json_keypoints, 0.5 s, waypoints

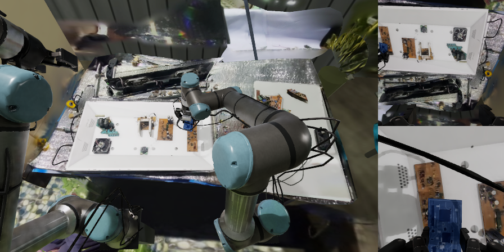R 494 -15 99, 0 2 -100, 21 98 2, 48. L 369 361 593, 49 -2 -87, -1 100 -2, 88. Camera -93 6 1002, 53 -2 -85, -4 -100 0
{"right": {"points": [493.9, -17.4, 218.7, 487.1, -48.6, 98.2, 501.2, 17.7, 99.3]}, "left": {"points": [309.6, 363.0, 697.4, 368.2, 414.8, 591.7, 368.8, 307.3, 594.0]}}

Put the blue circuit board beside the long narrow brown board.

{"right": {"points": [481.4, 31.9, 208.4, 480.4, 20.6, 88.1, 482.3, 48.4, 88.7]}, "left": {"points": [309.5, 363.0, 697.3, 368.1, 414.9, 591.6, 368.7, 307.3, 593.9]}}
